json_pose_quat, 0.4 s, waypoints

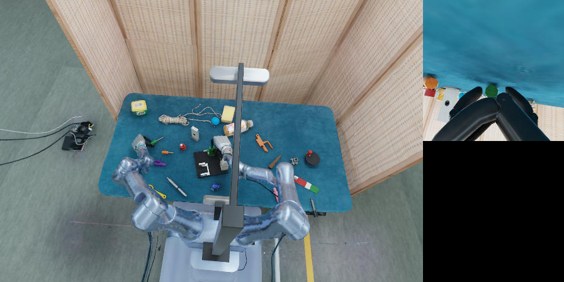R 452 52 62, -19 68 -71, 96 27 0, 15, tips -28 100 106, -50 113 131, -52 87 95, -55 85 65, -70 83 53. L 486 421 11, 53 -63 -57, 68 72 -17, 32, tips 22 99 117, 44 120 138, 38 76 82, 48 74 63, 62 70 51. Camera -155 32 1297, 47 2 -88, 8 -100 2
{"right": {"position": [0.452, 0.052, 0.062], "rotation": [0.303, -0.556, -0.738, -0.231], "gripper": 0.015, "thumb": [-0.028, 0.100, 0.106], "index": [-0.050, 0.113, 0.131], "middle": [-0.052, 0.087, 0.095], "ring": [-0.055, 0.085, 0.065], "little": [-0.070, 0.083, 0.053]}, "left": {"position": [0.486, 0.421, 0.011], "rotation": [0.398, 0.290, 0.836, -0.241], "gripper": 0.032, "thumb": [0.022, 0.099, 0.117], "index": [0.044, 0.120, 0.138], "middle": [0.038, 0.076, 0.082], "ring": [0.048, 0.074, 0.063], "little": [0.062, 0.070, 0.051]}}

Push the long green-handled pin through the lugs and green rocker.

{"right": {"position": [0.451, 0.052, 0.062], "gripper": 0.000}, "left": {"position": [0.486, 0.422, 0.011], "rotation": [0.397, 0.290, 0.837, -0.240], "gripper": 0.000, "thumb": [0.019, 0.102, 0.111], "index": [0.043, 0.111, 0.135]}}
